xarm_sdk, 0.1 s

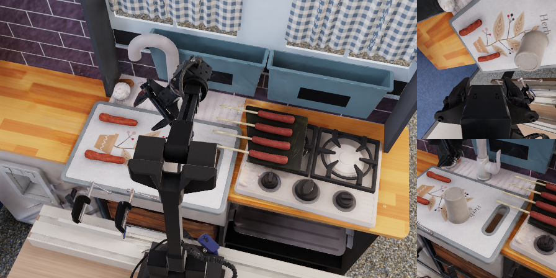R 269 125 165, -15 59 -79, -49 -74 -46, 56. Camera -223 -94 878, 54 11 -84, 22 -98 1
arm.set_servo_cartesian([269.3, 124.9, 164.7, -149.9, 23.4, -20.4])
arm.set_gripper_position(850)

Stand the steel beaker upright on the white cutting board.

arm.set_servo_cartesian([267.3, 116.0, 156.6, -146.6, 31.9, -23.9])
